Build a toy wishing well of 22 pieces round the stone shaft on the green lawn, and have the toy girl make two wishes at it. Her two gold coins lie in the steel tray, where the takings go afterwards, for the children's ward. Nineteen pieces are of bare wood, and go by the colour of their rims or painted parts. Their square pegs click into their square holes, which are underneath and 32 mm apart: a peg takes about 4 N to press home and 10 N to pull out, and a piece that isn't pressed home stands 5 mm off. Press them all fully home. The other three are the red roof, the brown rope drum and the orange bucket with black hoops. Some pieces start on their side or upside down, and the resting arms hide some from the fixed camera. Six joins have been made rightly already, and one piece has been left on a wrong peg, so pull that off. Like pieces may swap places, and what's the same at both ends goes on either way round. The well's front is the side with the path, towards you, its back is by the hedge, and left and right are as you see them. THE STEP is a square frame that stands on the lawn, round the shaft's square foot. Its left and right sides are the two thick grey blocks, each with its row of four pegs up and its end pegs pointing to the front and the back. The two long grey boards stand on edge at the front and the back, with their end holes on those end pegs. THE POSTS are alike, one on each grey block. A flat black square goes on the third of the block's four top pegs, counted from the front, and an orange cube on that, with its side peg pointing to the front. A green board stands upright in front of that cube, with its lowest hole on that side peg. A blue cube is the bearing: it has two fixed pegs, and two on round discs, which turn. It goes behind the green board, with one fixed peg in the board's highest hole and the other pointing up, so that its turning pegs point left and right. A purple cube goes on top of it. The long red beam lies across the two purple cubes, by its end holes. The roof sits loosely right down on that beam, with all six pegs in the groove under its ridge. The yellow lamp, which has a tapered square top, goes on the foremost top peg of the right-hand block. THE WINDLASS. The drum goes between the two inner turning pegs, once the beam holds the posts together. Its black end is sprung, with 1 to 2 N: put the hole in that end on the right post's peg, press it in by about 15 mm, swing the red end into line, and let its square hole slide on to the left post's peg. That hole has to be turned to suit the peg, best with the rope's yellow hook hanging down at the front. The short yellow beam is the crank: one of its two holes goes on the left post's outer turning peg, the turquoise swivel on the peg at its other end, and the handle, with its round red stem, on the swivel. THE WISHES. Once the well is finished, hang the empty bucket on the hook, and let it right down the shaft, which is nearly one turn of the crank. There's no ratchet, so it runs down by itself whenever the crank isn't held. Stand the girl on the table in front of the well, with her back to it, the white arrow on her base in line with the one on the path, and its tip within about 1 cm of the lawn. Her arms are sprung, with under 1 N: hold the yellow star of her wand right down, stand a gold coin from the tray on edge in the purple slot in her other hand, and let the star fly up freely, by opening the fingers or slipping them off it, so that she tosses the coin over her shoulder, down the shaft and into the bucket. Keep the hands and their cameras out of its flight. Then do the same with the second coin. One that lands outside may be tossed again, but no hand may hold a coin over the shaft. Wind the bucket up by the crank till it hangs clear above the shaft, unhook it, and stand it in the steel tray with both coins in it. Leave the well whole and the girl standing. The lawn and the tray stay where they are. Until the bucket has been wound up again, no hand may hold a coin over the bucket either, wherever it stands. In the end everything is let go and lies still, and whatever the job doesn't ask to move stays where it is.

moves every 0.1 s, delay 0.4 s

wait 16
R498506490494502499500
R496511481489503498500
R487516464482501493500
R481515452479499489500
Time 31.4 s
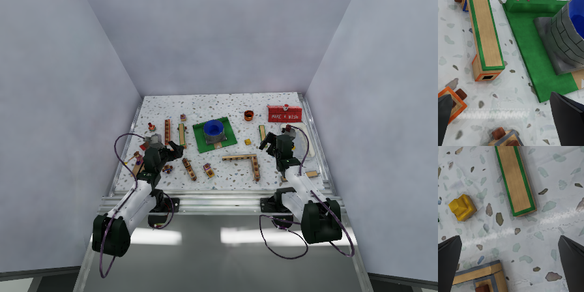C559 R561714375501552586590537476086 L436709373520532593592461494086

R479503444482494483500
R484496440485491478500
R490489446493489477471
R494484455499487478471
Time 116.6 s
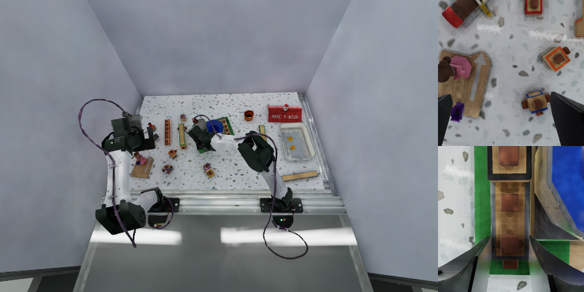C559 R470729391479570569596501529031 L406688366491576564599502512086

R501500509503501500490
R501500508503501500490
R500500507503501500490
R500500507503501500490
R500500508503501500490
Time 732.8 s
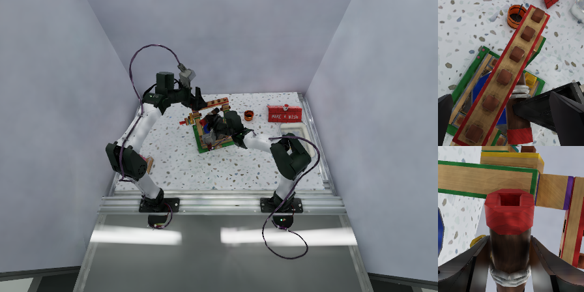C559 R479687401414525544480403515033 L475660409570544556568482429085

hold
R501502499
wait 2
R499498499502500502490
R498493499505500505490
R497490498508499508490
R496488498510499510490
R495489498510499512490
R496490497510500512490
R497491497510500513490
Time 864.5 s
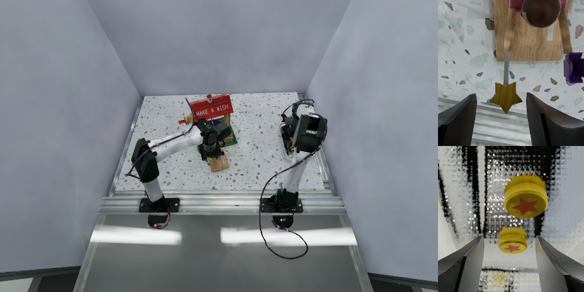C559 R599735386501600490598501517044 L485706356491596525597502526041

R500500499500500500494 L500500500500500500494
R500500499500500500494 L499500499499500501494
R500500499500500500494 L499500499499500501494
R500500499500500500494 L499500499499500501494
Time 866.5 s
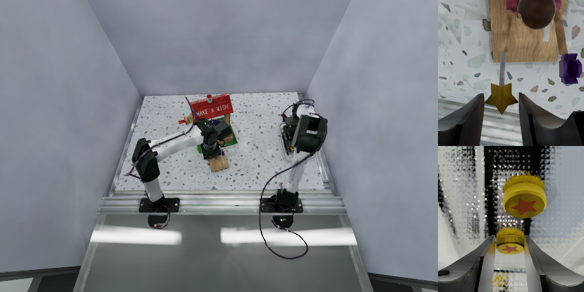C559 R599735386501600491599500517025 L486706356492596525597502525029

R495473496498499503500 L504504502510498500500
R483455500502495507500 L504507502515498502500
R473437508507491511500 L502509503519497503500
R454424520519483516500 L502510503522497503500
R437416527528477521500 L502510503523496502500
R419421524531470525500 L502511503523496502500
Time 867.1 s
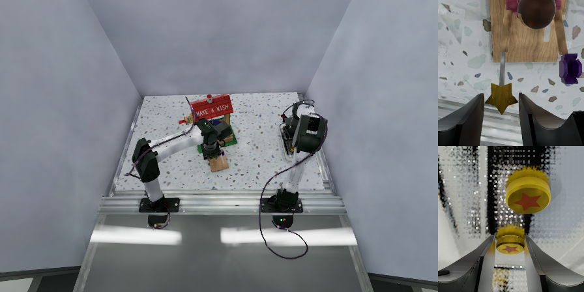C559 R599734385500599488598502518025 L486707356491596526597502525029

R411428521532466528500 L502511503523497501500
R406442516530462529500 L501514503522497502500
R402453511529460530500 L500517502521498503500
R399466502526459531500 L500516501518498503500
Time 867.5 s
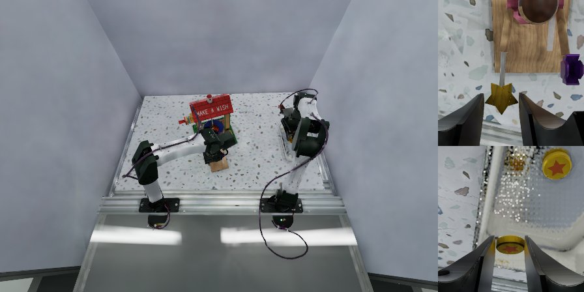C559 R589717389490599504594509532025 L486710354485590540597504525029

R397472498525458532500 L499516500516499503500
R398476492525458534500 L499516499513499502500
R399476488525458535500 L499516498511500503500
R402476479524458537500 L499514497507500502500
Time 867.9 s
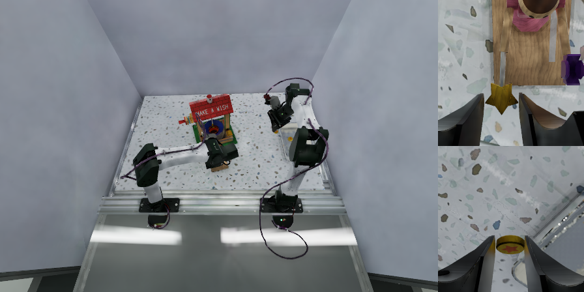C559 R565701392462590521574516565025 L487714353482581555597505525029

R404475473524458539500 L499513496504500501500
R410475464523460540500 L499512496
R415475457522461542500 L499511496
R427478456519465540500 L499511496
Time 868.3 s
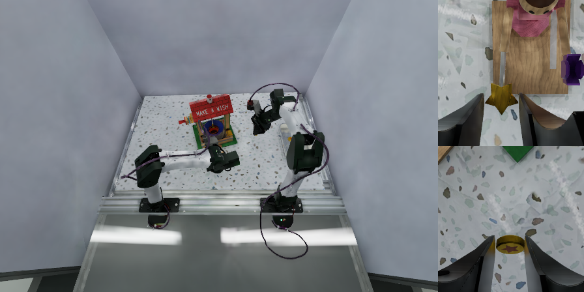C559 R538701388433573514539519590025 L487716353480575563597505525029

R436481457518468538500 L499511496
R453493465513476531500 L499511496
R465503470510481525500 L499511496
R479506480504488516500 L498511496
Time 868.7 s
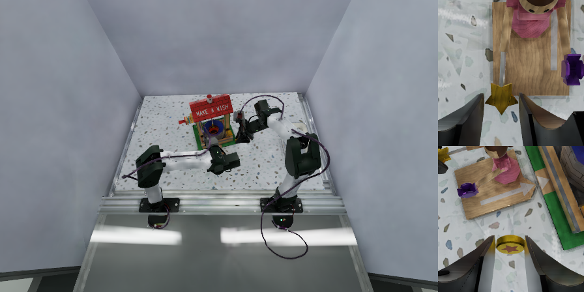C559 R513702376413548494499511599025 L487716353479574564597505525029

R487507488500493510500 L498511496
R491500494499495507500 L498511496
R492498495498496506500 L498511496
R492494496497496506500 L498511496
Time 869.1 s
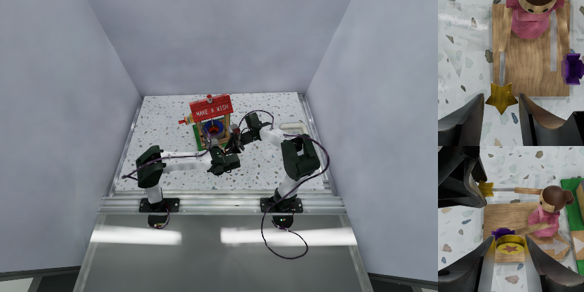C559 R502708364407530478477501597025 L487716353479572566597505525029

R492494496497496506500 L498511496
R492493495496495505500 L498511496
R492493494496495505500 L498511496
R493494494496496505500 L498511496
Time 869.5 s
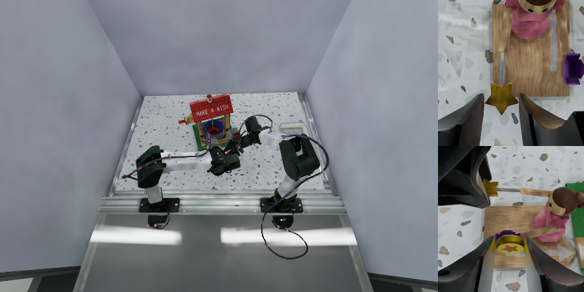C559 R501710363407528477475497597025 L487716353479572566597505525029

R493492494496496505500 L498511496
R492492494496496505500 L498511496
R493492494496496505500 L498511495
R493492494496496505500 L498511496
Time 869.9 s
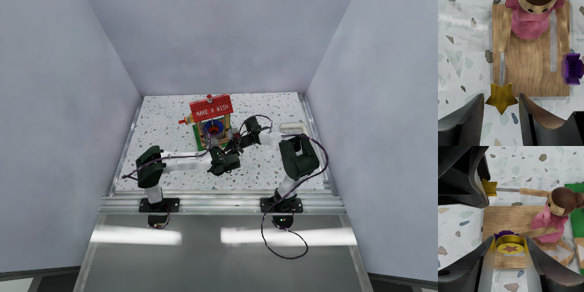C559 R501711363407527477475497597025 L487716353479572566597505525029

R493492494496495505500 L498511496
R493492494496495505500 L498511496
R493492494496496505500 L498511496
R492492495496496505500 L498511496
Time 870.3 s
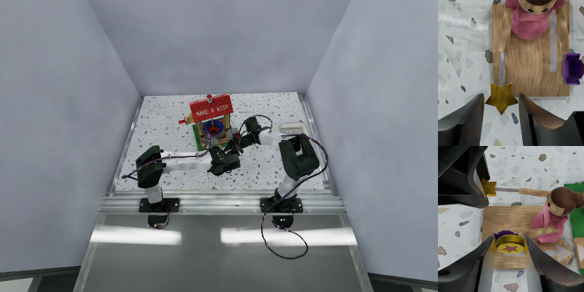C559 R501711363407527477475497597025 L487716353479572566597505525029

R492492495497496505500 L498511496
R493492495497496505500 L498511496
R493492495497496505500 L498511496
R493492494496496505500 L498511496
R493492494496496505500 L498511496
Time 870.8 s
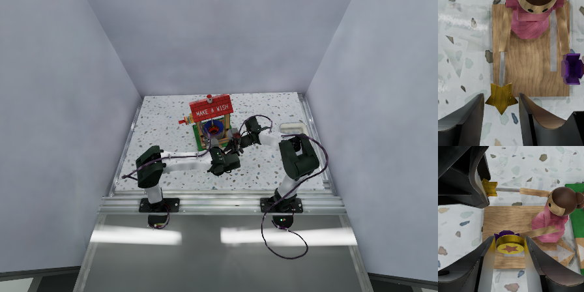C559 R501711363407527477475497597025 L487716353479572566597505525029

R493492494496496505500 L498511496
R493492494496496505500 L498511496
R493492494496496505500 L498511496
R493493495497496504500 L498511496
R495495497498497503500 L498511496
R497496500499498502500 L498511496
R498496502 L498511496
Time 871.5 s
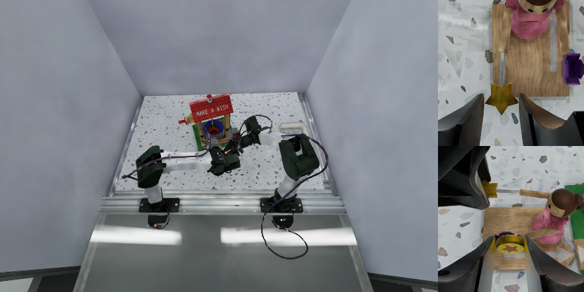C559 R500710362406526476475498597025 L487716353479572566597505525029

R498496502 L498511496
R498496503 L498511496
R498496503 L498511496
R498496503 L498511496
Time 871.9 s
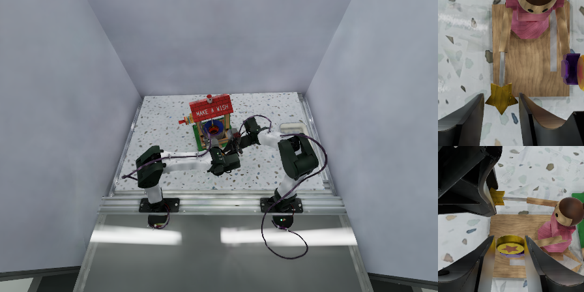C559 R499710361406523473472500596025 L487716353479572566597505525029

R498496503 L498511496
R498496503 L498511496
R498496503 L498511496
R498496503 L498511496
R499496502 L498511496
R499497501 L498511496
L498511496
L498511496
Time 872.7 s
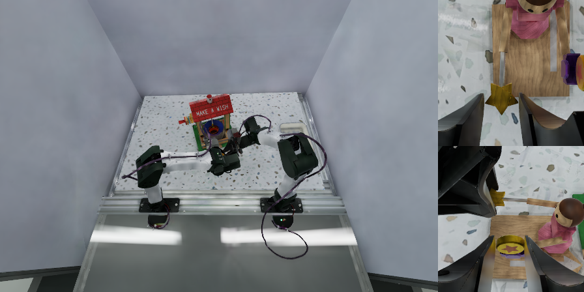C559 R499710361406523473472500596025 L487716353479572566597505525029

R499498499499499503500 L498511496
R497497499499498505500 L498511496
R498499499499499504500 L498511496
R499502500 L498511496
R500504499499500500500 L498511495
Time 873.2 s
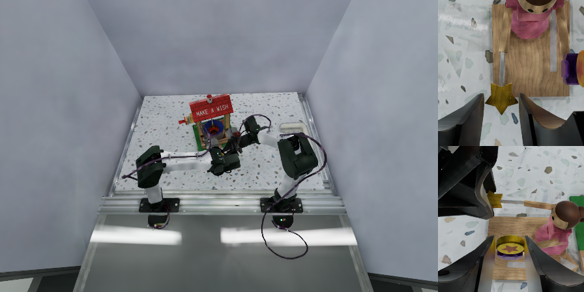C559 R499709362406522473472499596025 L487716353479572566597505525029

R501506498 L498511495
R502508498 L498511496
R502509498498500498500 L498511496
R503511498498501497500 L498511496
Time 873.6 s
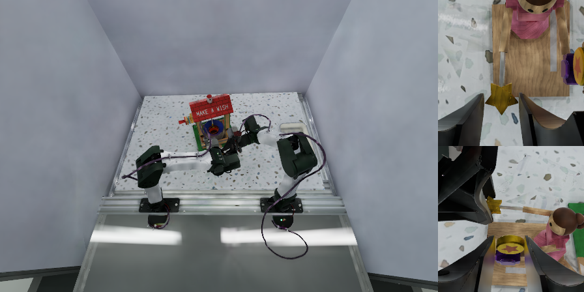C559 R498708362406519472471498596025 L487716353479572566597505525029

R504513498498501495500 L498511496
R504511499499501496500 L498511496
R503510499500501496500 L498511496
R503508501501501497500 L498511496
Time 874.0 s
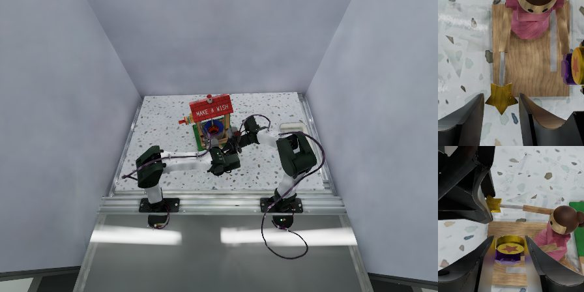C559 R498709362406519471471500596025 L487716353479572566597505525029

R502506501501501497500 L498511496
R502506501501501497500 L498511496
R502506501501501497500 L498511496
R502506502501501497500 L498511496
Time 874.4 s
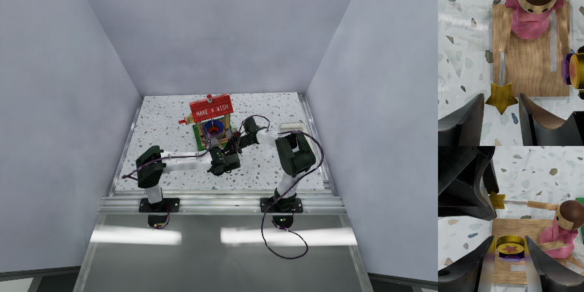C559 R498710361406519471470502595025 L487716353479572566597505525029

R502505502502501497500 L498511496
R502505503502502497500 L498511496
R502505503502502498500 L498511496
R502505503502502498500 L498511496
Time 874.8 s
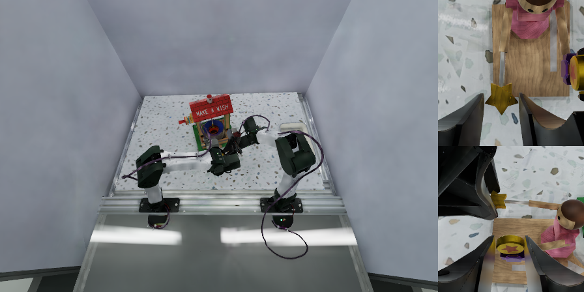C559 R498711361407520470470503595025 L487716353479572566597505525029

R502505503502502498500 L498511496
R502505503502502498500 L498511496
R502505502502501498500 L498511496
R502505502502501498500 L498511496
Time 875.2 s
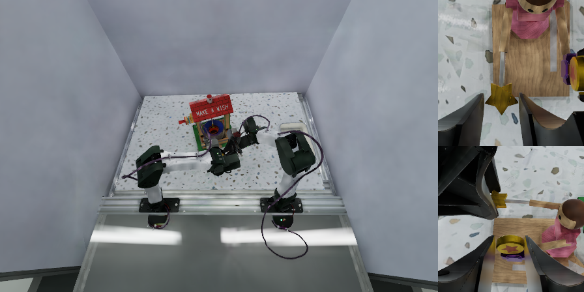C559 R498711361407520470470503595025 L487716353479572566597505525029

R502505503502502498500 L498511496
R502505502502502498500 L498511496
R502505502502502498500 L498511496
R502505502502501498500 L498511496
R502505502502501498500 L498511496
R502505502502501498500 L498511496
R502505502502501498500 L498511496
R502505502502501498500 L498511496
R502505502502501498500 L498511496
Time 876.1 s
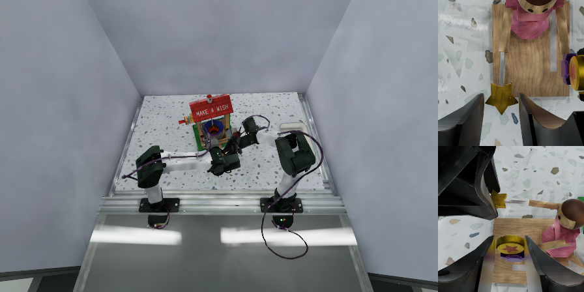C559 R498711361407520470470503595025 L487716353479572566597505525029

R502505502502502497500 L498511496
R500501504504502499500 L498511496
R499496505506502500500 L498511496
R499501503504502499500 L498511496
R500505500502501499500 L498511496
R501508499501501498500 L498511495
R502510498501501497500 L498511496
R502510498501501497500 L498511496
R502510498501501497500 L498511496
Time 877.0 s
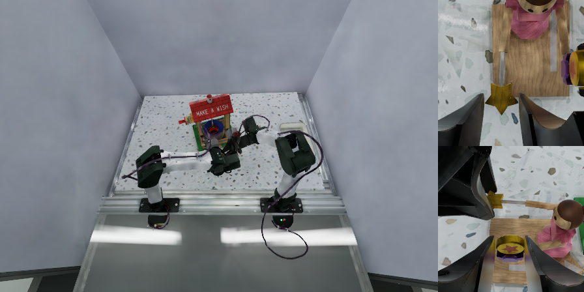C559 R498711362406520471471502596025 L487716353479572566597505525029

R502510498501501497500 L498511496
R502510498501501497500 L498511496
R502509498501501497500 L498511496
R502510498501501497500 L498511496
R502509498501501497500 L498511495
R502508498 L498511496
R502507498 L498511496
R502507498 L498511496
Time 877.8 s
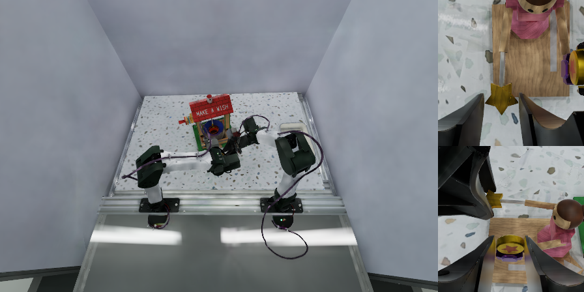C559 R498711362406520471471502596025 L487716353479572566597505525029

R502506498 L498511496
R502506499 L498511496
R502506498 L498511496
R502506498 L498511495
R502506498 L498511496
R502506498 L498511496
R502506498 L498511496
R502505499 L498511496
R501503500 L498511496
R501502500 L498511496
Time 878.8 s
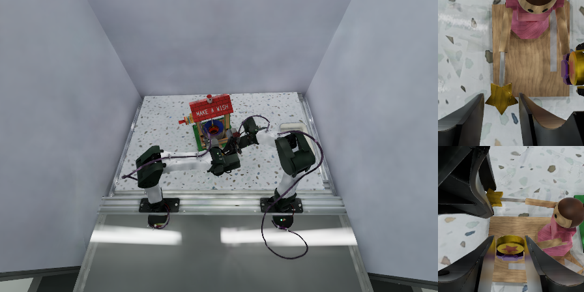C559 R498712361407521471471502596025 L487716353479572566597505525029

R501502500 L498511496
R501502499 L498511496
R501502499 L498511496
R501502499 L498511496
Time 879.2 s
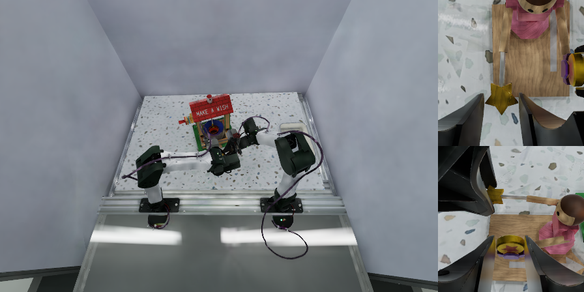C559 R498712361407522472471501596025 L487716353479572566597505525029

R501502499 L498511496
R501501500 L498511496
L498511496
R500501500500500500500 L498511496
R500500500 L498511496
R500500500500500500515 L498511495
R500500500500500500515 L498511496
R500500500500500500512 L498511496
L498511496
R499498501 L498511496
R499498501 L498511496
R499498501 L498511496
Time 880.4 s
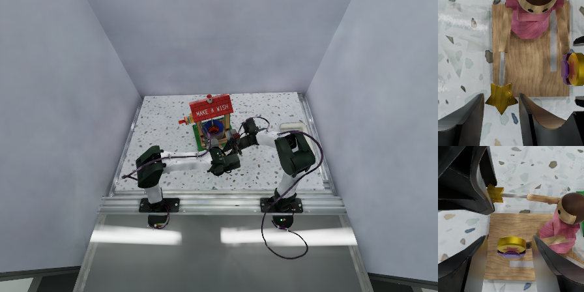C559 R498713361407522472471501596039 L487716353479572566597505525029

R500498501 L498511496
R504497503501499501500 L498511496
R509495505502499500500 L498511496
R513495505 L498511496
R515494507 L498511496
R519494505499499499500 L498511496
R521494502497499499500 L498511496
R530495502492499492500 L498511496
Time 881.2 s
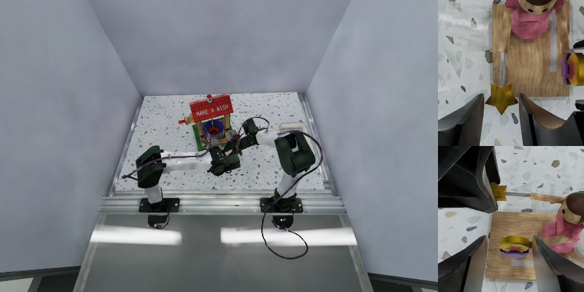C559 R499713361407523471470500595039 L487716353479572566597505525029

R538497501487499486500 L498511496
R552500514482505470512 L498511496
R563502523478510456512 L498511496
R569496530479517450509 L498511495
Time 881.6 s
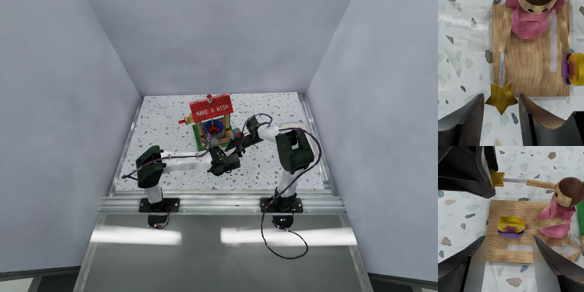C559 R504712363408525471470499595039 L487716353479572566597505525029

R571491534481523449500 L498511495
R573486530482529452500 L498511496
R574483529484534454500 L498511496
R575479526487539458500 L498511495
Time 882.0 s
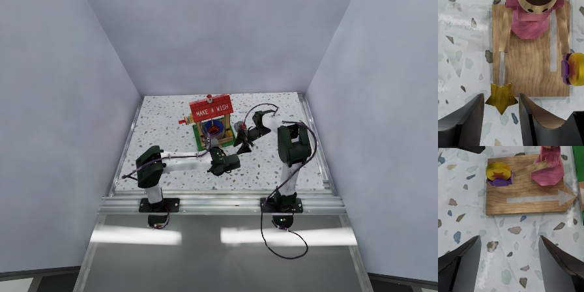C559 R517712371415545473478515596051 L487716353479572566597505525029

R575475525489542460500 L498511496
R575473521492545464500 L498511496
R575471520494547466500 L498511496
R575473516495549469500 L498511496
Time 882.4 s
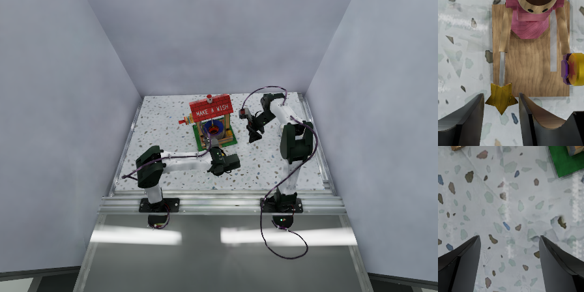C559 R537706385436576488512525596051 L487716353479572566597505525029

R575474515497550471500 L498511496
R575482515497550474500 L498511496
R575488514498549476500 L498511496
R571514515493543481500 L498511496
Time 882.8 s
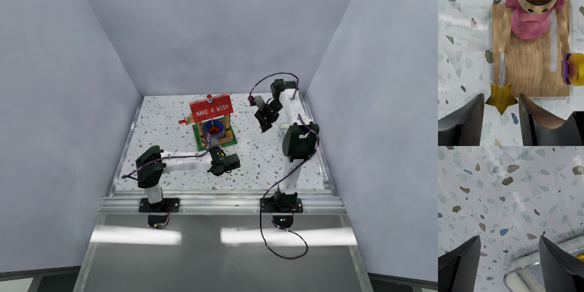C559 R557697394464593507556516581051 L487716353479572566597505525029

R567536516488537485500 L498511496
R554556512483526491500 L498511496
R543566508481518496500 L498511496
R531560499483512499500 L498510496
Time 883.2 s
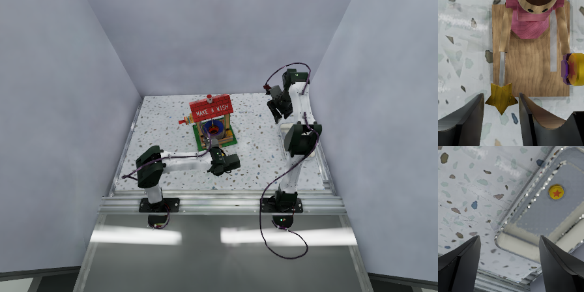C559 R577691400492598517587499549051 L487716353479572566597505525029

R526548495486510499500 L498511496
R520531495491508498500 L498511496
R517523497493506498500 L498511496
R514512498496505498500 L498511496
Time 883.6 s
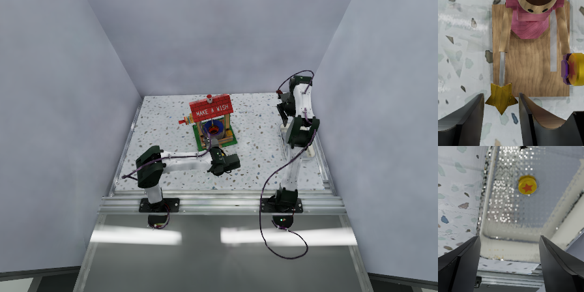C559 R592710404501600500597499526051 L487716353479572566597505525029

R512505500498504498500 L498511496
R510498499499503498500 L498511495
R508495499500503497500 L498511496
R508496497499503498500 L498511496
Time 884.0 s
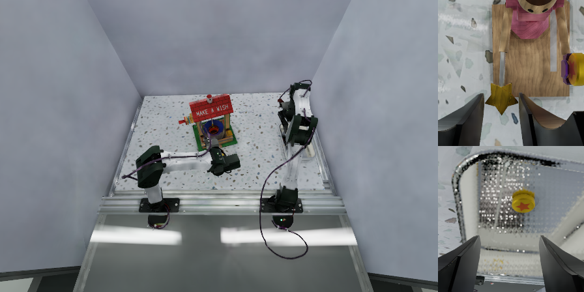C559 R595723403500599489598503521051 L487716353479572566597505525029

R507497496499503498500 L498511496
R507497496499503498500 L498511496
R507497496499503498500 L498511496
R507497496499503498500 L498511496
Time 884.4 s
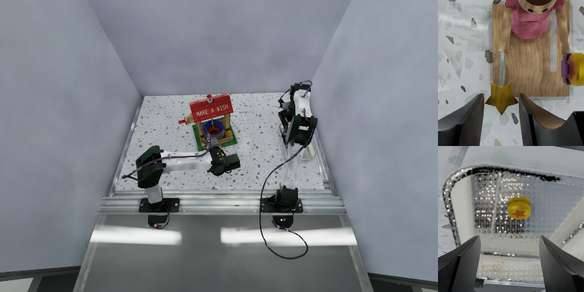C559 R596724404500599489598503520051 L487716353479572566597505525029

R507497496499503498500 L498511496
R507497496499502498500 L498511496
R506497496 L498511496
R503497497 L498511496
R501497498 L498511496
R500497498 L498511496
R500497498 L498510496
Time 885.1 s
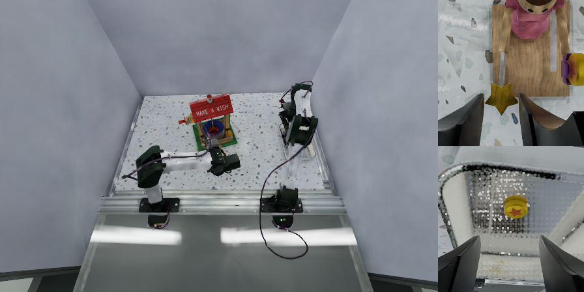C559 R597724403501599489598502518051 L487716353479572566597505525029

R500497498 L498511496
R500497498 L498511496
R500497498 L498511496
R500498498 L498511496
R500498499 L498511496
R500498499 L498511496
R499498499 L498511496
R499498500 L498511496
R499498500 L498511496
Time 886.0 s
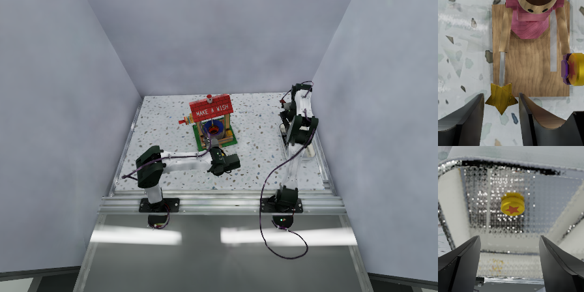C559 R598724403501599488598501518051 L487716353479572566597505525029

R500498500 L498511496499499500521
R500498500 L498511496499499500522
L498510496499499500517
L500506496
R500498500 L500505497
L500505497
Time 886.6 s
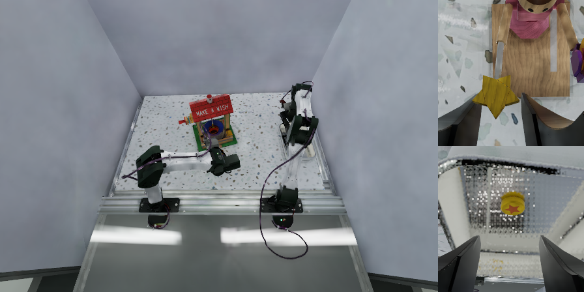C559 R598724403501599487598501518051 L487717353479572566597506525041

L500505497
L500505496
L500505497
L501504497
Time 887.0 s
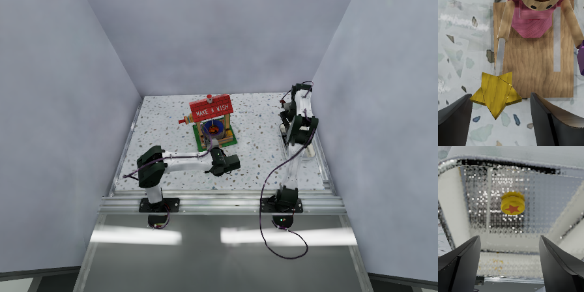C559 R598724403501599487598501518051 L486718353478572566597507525050

L502503497
L502503497
L502503497
L502503497
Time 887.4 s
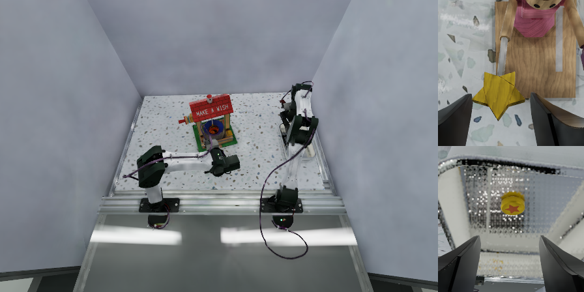C559 R598724403501599487598501518051 L486718353478572566597507525050

L502503497
L502503497
L501502497
L501501498
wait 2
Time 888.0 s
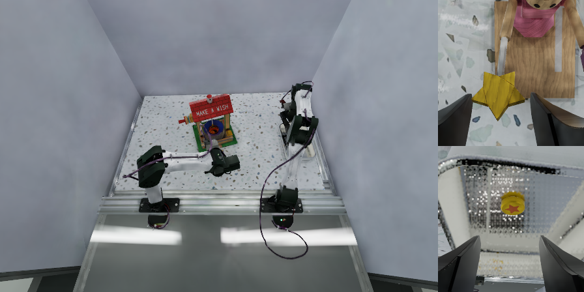C559 R598724403501599487598501518051 L486719352478572566596506526050

hold
R502504501502500499500 L501492498492502497500
R505509502504500498500 L503484496485504494500
R505515501504500498500 L502479496480504493500
R506518505505500498500 L501471498478504492500
R506519506505500499500 L502469500477503492500
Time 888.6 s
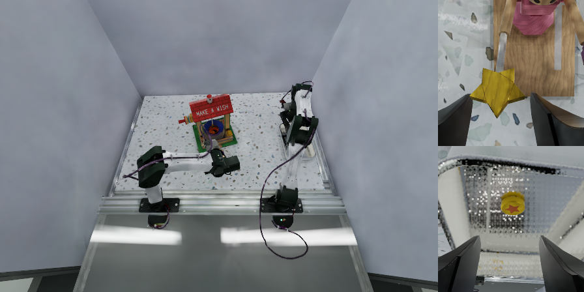C559 R598724403501599487598501518051 L486719352479572565597505526050

R505520506504500499500 L500473499476504494500
R504518504503500500500 L499474500477503494500
R503514504503499500500 L498475502478503494500
R502509504 L498478505482502494500
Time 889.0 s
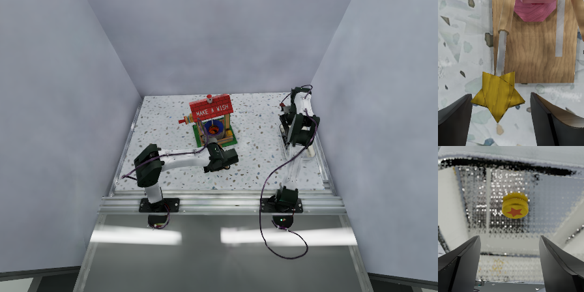C559 R598728400502599486598501518051 L487718351483584552597505524050

R502506503502499500500 L498482506485502495500
R502504506 L499486507490502497500
R502504509503499500500 L500488508495502498500
R502504509503499500500 L501489505498502498500
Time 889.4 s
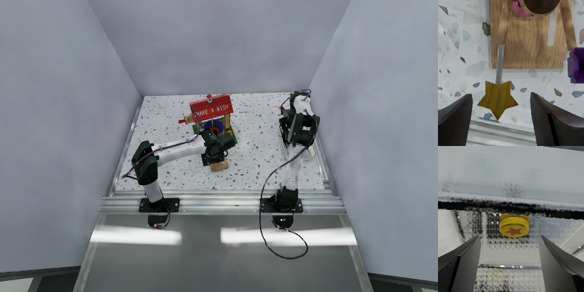C559 R598733398501599484599501517051 L487711354489593534597503525050

R502504509503499500500 L500489503
R502504509503499500500 L500489502
R502504509503499500500 L500490503
R502503508503499500500 L500490503
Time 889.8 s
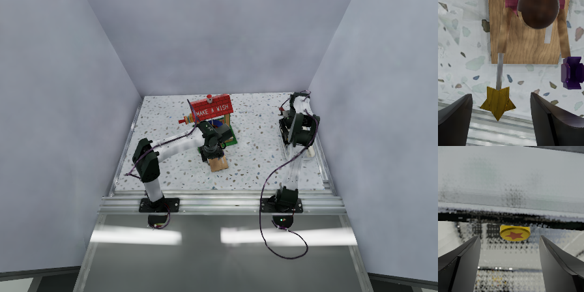C559 R598734398501599484599501517051 L486709356491596526597502526050

R501503506 L500489504
R500504503 L500489504
R500504501 L500489504
R500504501 L501489504
